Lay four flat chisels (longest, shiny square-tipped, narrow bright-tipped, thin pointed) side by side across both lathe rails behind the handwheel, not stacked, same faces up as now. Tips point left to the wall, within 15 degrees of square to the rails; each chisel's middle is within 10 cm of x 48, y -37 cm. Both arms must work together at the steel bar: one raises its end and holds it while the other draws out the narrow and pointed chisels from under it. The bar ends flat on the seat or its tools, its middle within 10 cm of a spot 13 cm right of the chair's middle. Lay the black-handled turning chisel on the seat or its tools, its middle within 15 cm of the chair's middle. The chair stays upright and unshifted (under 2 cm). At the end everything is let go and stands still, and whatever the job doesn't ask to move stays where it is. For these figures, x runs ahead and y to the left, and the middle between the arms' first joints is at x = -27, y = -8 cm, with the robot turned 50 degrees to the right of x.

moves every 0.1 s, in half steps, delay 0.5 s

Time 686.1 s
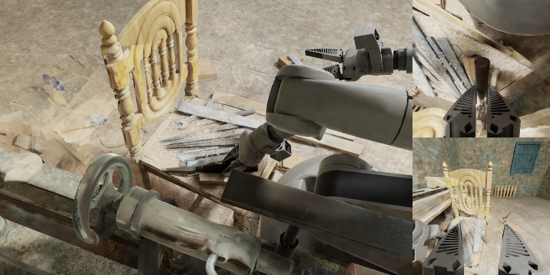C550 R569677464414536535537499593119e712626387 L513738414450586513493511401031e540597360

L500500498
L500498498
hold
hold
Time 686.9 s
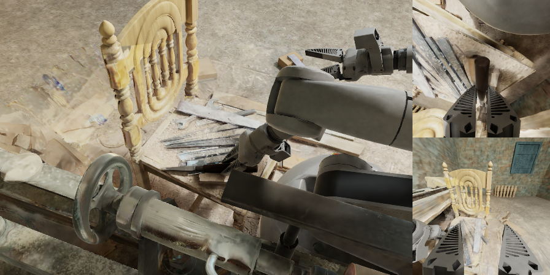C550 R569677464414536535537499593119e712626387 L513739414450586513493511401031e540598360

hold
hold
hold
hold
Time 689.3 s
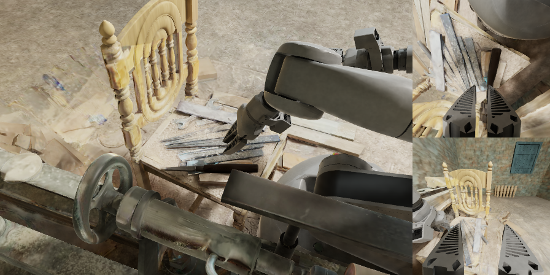C550 R569677464414536535537499593119e712626387 L514723424458590511497511401033e539586358

L503554523498492491500e525570516
L505554507497492493500e522560511
L507546497495494495500e521548509
L507532495497496495500e515530507
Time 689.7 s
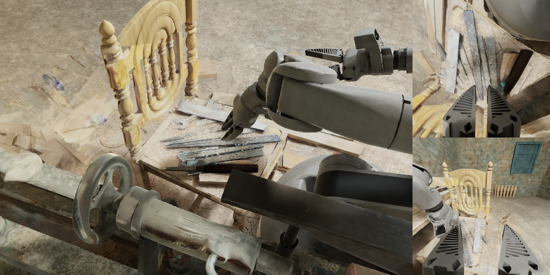C550 R569677464414536535537499593119e712626387 L513728440461591516499517401033e541597362

L509516498e505514503
L504504501
L503502503
hold
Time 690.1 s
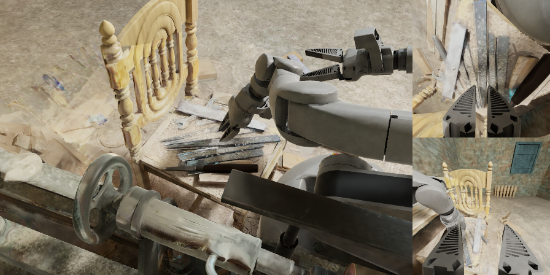C550 R569677464414536535537499593119e712626387 L512736445464592513505516401033e544609364

hold
hold
hold
hold
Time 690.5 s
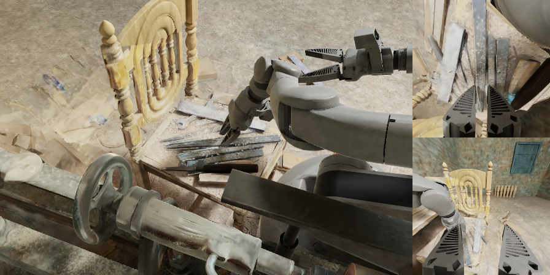C550 R569677464414536535537499593119e712626387 L513739444465593511507514401033e546612365

hold
L502500500
L506500501
L508500502
L508500502
L504500501
L506500499
L506498499
L506500499e504490509
L506500499e506490510
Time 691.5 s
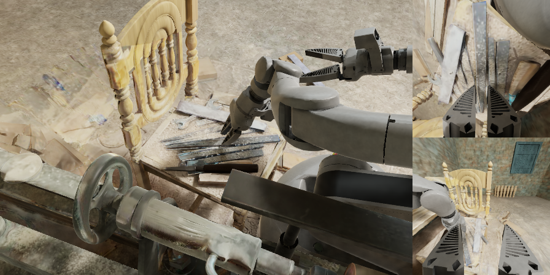C550 R569677464414536535537499593119e712626387 L514739445465593512506515401033e546612365

L501494504
L503496503
L504498501
L506498501
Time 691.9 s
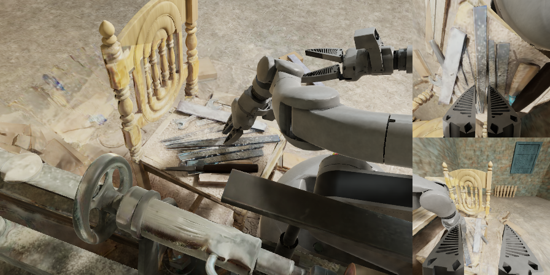C550 R569677464414536535537499593119e712626387 L515740445466593511507514401033e546612365

L506498499
L504500499
L500504498
L498506498
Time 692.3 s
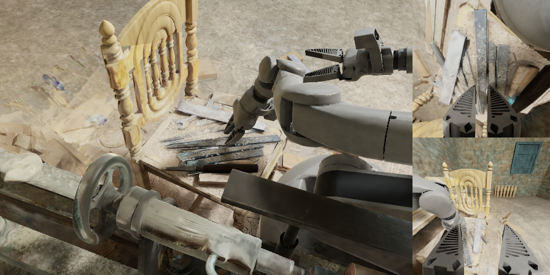C550 R569677464414536535537499593119e712626387 L516739446465593512506515401033e547611367

L499508496
L500510498
L500508498
L502508498
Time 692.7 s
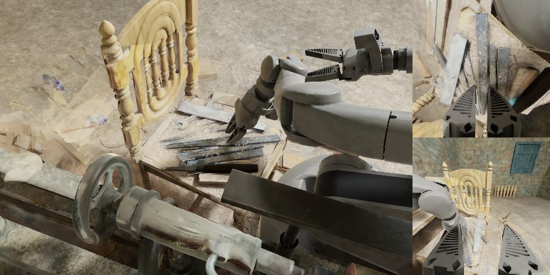C550 R569677464414536535537499593119e712626387 L518739446465593512506515401033e547611367

L500510500
L500510500
L500508500
L500508500
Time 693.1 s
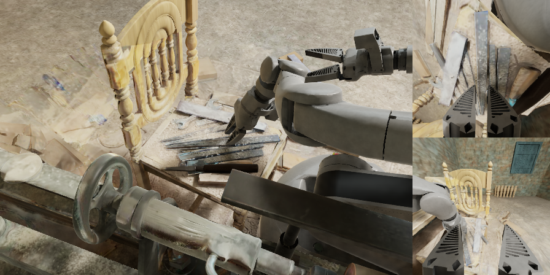C550 R569677464414536535537499593119e712626387 L517740446465593511507515401033e548612367

L500508500
L500506500
L500506500
L500508500
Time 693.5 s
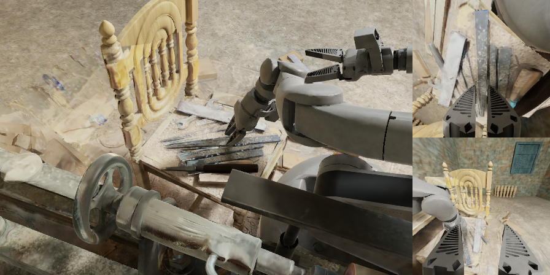C550 R569677464414536535537499593119e712626387 L517742446465593511507515401033e549613368

L500508498
L500506500
L500506500
L500506498
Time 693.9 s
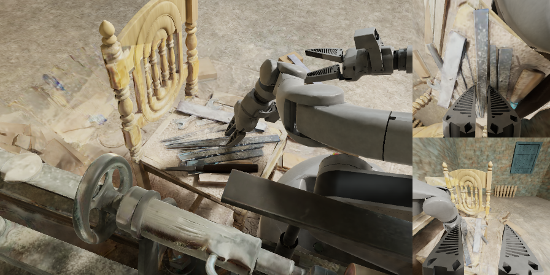C550 R569677464414536535537499593119e712626387 L517743446465593511507515401033e549614368

L500508498
L500508498
L501508496
L501508496
